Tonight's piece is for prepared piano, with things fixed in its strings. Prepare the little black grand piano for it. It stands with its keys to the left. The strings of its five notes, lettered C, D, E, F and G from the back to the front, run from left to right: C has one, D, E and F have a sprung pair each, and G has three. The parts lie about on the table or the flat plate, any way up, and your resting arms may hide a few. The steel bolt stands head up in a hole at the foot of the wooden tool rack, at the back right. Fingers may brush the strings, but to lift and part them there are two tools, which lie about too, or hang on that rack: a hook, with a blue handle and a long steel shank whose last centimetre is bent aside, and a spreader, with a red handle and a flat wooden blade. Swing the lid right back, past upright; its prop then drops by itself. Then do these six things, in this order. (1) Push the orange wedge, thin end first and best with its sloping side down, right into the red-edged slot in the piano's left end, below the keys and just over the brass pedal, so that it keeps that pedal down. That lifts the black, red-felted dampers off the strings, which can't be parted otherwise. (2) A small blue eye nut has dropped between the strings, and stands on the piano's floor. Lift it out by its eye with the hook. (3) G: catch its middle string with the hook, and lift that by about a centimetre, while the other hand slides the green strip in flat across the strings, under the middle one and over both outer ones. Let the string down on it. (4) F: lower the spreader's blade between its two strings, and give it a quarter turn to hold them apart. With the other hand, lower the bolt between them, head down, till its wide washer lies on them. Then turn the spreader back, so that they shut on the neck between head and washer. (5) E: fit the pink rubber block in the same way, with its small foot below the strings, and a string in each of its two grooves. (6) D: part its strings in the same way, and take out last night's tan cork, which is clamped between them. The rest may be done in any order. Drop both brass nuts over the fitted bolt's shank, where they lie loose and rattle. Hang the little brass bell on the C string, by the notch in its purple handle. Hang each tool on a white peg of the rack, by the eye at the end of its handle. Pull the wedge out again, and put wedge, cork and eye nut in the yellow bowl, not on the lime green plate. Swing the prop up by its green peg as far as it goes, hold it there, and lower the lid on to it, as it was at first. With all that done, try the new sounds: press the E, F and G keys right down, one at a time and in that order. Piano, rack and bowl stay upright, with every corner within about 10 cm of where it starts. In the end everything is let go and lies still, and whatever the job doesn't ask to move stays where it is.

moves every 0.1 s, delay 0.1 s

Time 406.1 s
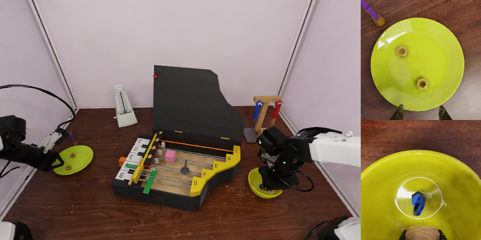C538 R576647341500599515600499508030 L387640363519586547592501461038

R497504506
R496501506
R496500506503500502490
R496500505
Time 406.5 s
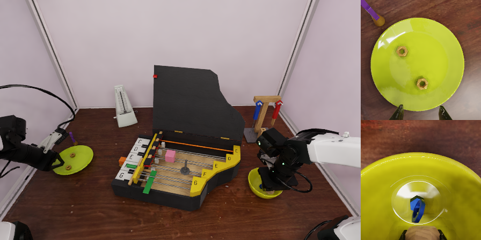C538 R576648341500599515600499508030 L387640363519586547592501461038

R496500504
R496499504
R496498504502500502516
R496498504502500502516
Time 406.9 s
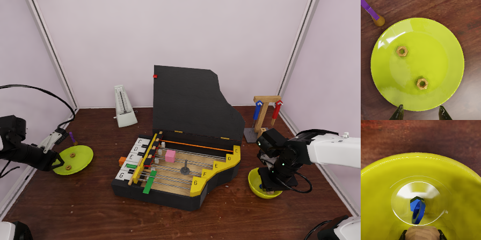C538 R576648341500599516600499508030 L387640363519586547592501461038

R496498504502500502515
R496498504
R496498504
R496498504
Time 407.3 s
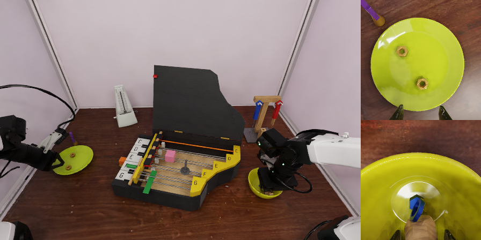C538 R576648341500599516600499508045 L387640363519586547592501461038

R496498504
R497498503
R498498503
R498498502
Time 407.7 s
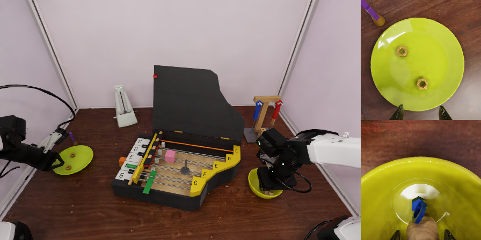C538 R576648342499599516600500508045 L387640363519586547592501461038

R498498502
R498498502
R498499502
R498499502
R499498502
R499499501
R499499501
R499499501
R499499501
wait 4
R500492501
R500485501
R499470500
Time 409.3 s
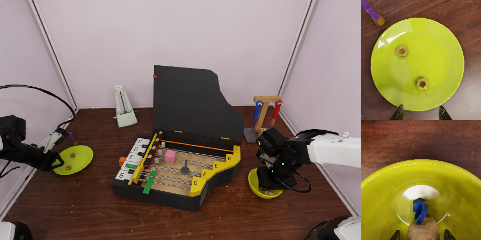C538 R576648342499599516600500508045 L387640363519586547592501461038

R498456500
R499445498501499500500
R502443493
R505453488497500498500
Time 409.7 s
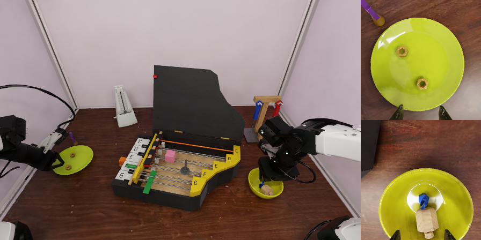C538 R574633345496598521600502508045 L387640363519586547592501461038

R506463486495500497500
R506479486495500497500
R505489488495500497500
R503495491497500498500
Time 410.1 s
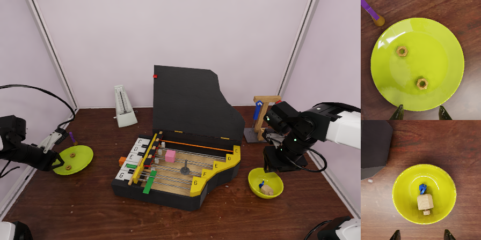C538 R575625342498598518600501508045 L387640363519586547592501461038

R502496494
R500495497
R500495498
R500495498
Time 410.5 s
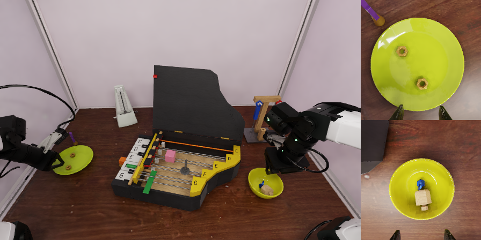C538 R576625341498599517600500508045 L387640363519586547592501461038

R500495498
R500495498
R500495498
R499495499
R499495500
R499497500
hold
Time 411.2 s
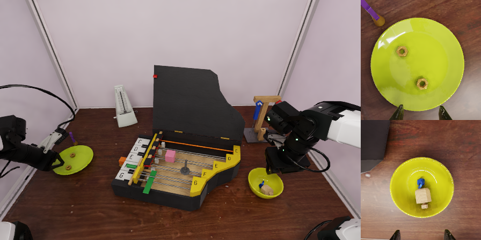C538 R575624341498598517600500509045 L387640363519586547592501461038

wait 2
L500505502
L501510504501500499500
L503518506502500499500
L503522510503499499500
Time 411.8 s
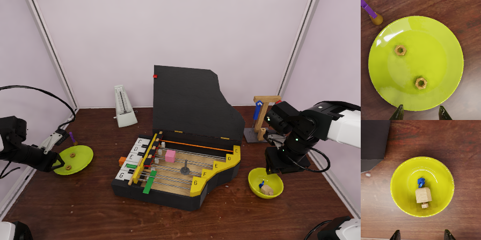C538 R575624341498598517600501508045 L388641362519586547592501461038

L503523513504499499500
L500516514504499500500
L498511516505499500500
L498508516505499501500
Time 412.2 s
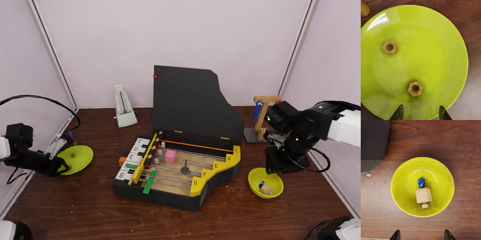C538 R575624341498598517600501508045 L389648364520586548592500461038

L499509514504499500500
L500511511
L499509510
L499509510
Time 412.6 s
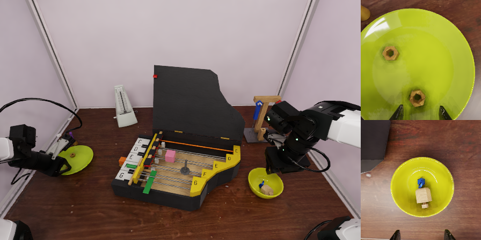C538 R575624341498598517600500508045 L389650365520585549592500462038

L499509509
L499508508
L498506507
L498504506
